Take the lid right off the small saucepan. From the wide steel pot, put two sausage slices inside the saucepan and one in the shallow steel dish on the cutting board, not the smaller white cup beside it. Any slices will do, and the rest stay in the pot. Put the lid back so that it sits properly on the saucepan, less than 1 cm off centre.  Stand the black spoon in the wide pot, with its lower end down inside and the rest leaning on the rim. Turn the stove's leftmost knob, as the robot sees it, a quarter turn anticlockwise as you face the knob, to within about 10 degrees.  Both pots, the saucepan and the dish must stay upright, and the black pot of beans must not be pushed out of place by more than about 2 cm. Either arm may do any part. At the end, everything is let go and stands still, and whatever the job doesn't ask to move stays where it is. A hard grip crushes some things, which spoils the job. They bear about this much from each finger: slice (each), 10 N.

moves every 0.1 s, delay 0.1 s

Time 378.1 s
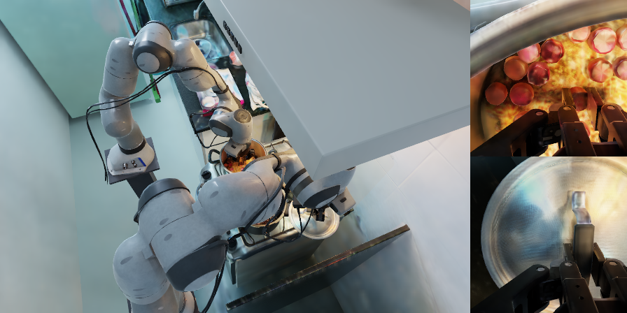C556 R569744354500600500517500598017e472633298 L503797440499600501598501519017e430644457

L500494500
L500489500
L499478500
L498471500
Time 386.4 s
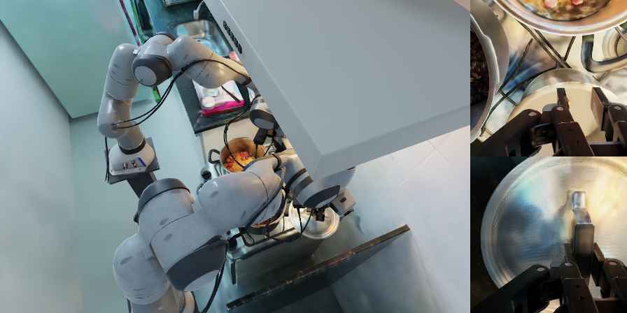C556 R569744354500600500517500598017e473633298 L540758419499600500538500593026e433646445

R499500510 L473501510
R499500519 L474501509
R499500527 L474501509500499500500
R499500526 L474501509
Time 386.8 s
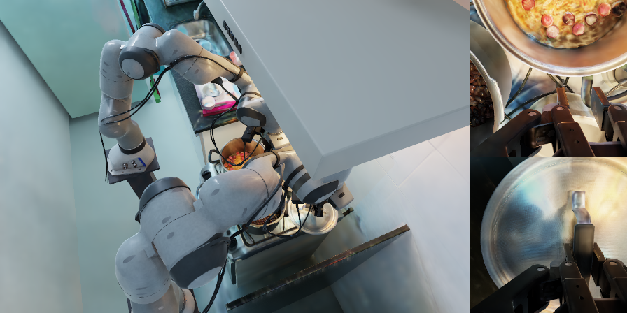C556 R568745361500600501517499599017e474634300 L529759424499600500537500593026e425640446

R500499525 L474501509
R499499526 L474501509499499499500
R499500526 L474502509
R499500525 L474504509500499500500
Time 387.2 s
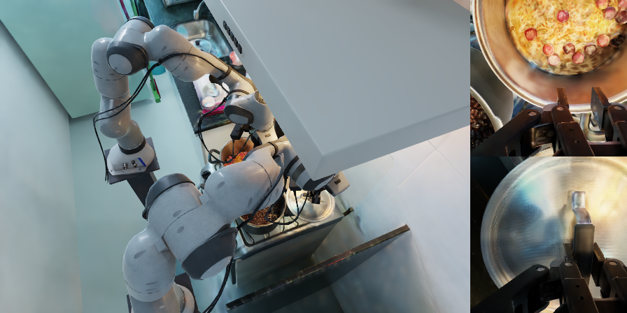C556 R567744372500600501517499599017e477636304 L518759427499600500536500593026e417635446

R500500525 L476509508
R500499526 L478512508500498500500
R499499526 L482518507
R499499526 L485521506
